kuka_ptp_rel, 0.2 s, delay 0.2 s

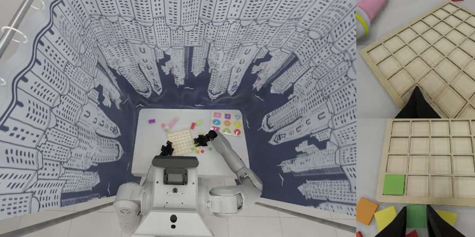R joints -7 -44 34 98 8 -4 77, 387 -155 14, -25 60 -76, 94 32 -6, 23. L joints -30 11 -17 -116 -4 29 7, 383 64 18, 73 -35 -58, -43 -90 0, 0. Camera 77 -16 1393, 37 2 -93, 3 -100 -1

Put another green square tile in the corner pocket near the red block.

R: PTP_REL {A1 -0.06, A2 -0.39, A3 -0.37, A4 1.08, A5 -0.41, A6 -0.82, A7 0.35}
R: GRIP(19.0)
L: PTP_REL {A1 0.02, A2 -0.04, A3 -0.06, A4 0.02, A5 -0.03, A6 0.01, A7 -0.03}
